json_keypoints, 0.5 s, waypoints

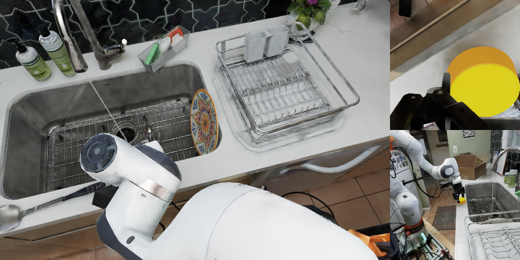R 377 -114 28, 4 -17 -99, 98 18 1, 69. Camera 136 -2 748, 25 -40 -88, -86 -51 -2
{"arm": {"points": [372.0, -93.8, 146.2, 332.5, -121.7, 27.6, 420.5, -105.6, 28.3]}}

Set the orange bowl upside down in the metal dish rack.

{"arm": {"points": [359.9, -234.3, 290.4, 345.0, -263.1, 172.2, 391.1, -243.8, 172.2]}}
